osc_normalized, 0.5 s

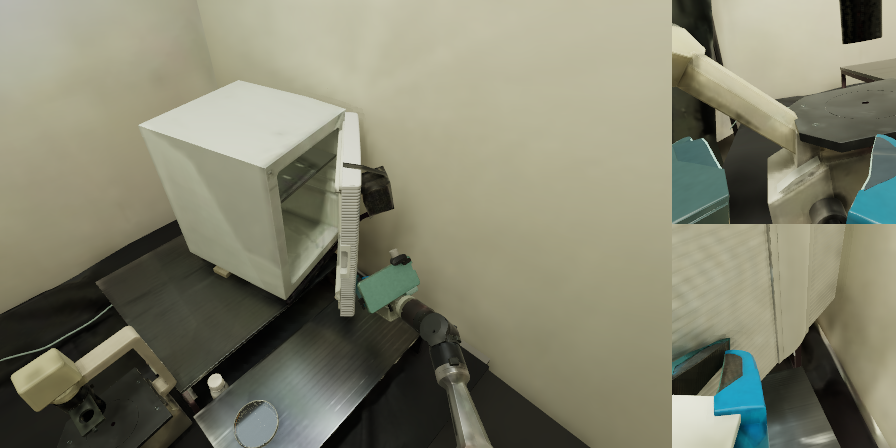R 383 -488 306, 87 -32 -37, -36 -93 -3, 0. L 509 233 210, 100 -9 3, -8 -98 -15, 143. Camera 34 5 1041, 50 -56 -66, -76 -65 -1

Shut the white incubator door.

[0.313, 0.259, 0.007, -0.006, 0.004, 0.148, 1.00, 0.000, 0.000, 0.000, 0.000, 0.000, 0.000, -1.00]
